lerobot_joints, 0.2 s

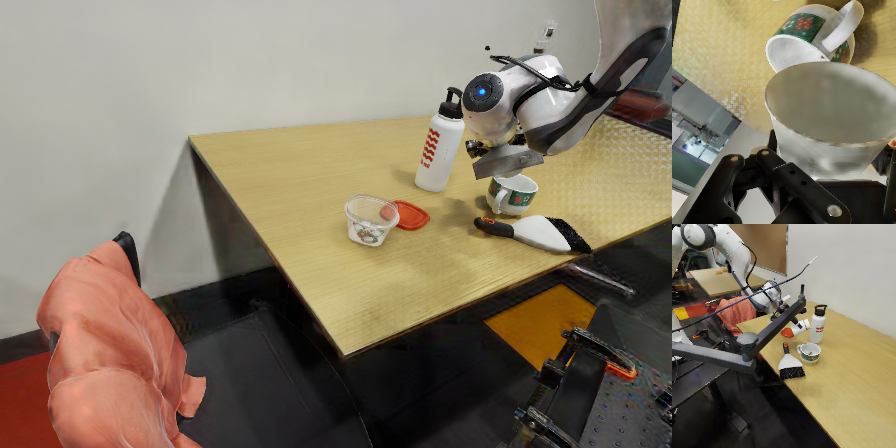R joints -23 38 -13 -106 -93 142 98, 517 -498 185, 2 -84 -54, 78 35 -52, 76. Camera 254 521 541, 48 -68 -55, -75 -64 14
{"j1.pos": -23.0, "j2.pos": 38.0, "j3.pos": -13.2, "j4.pos": -106.4, "j5.pos": -92.5, "j6.pos": 142.1, "j7.pos": 97.6, "grip.pos": 86}

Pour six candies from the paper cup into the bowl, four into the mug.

{"j1.pos": -25.1, "j2.pos": 26.8, "j3.pos": -8.0, "j4.pos": -118.8, "j5.pos": -75.7, "j6.pos": 146.5, "j7.pos": 92.4, "grip.pos": 86}
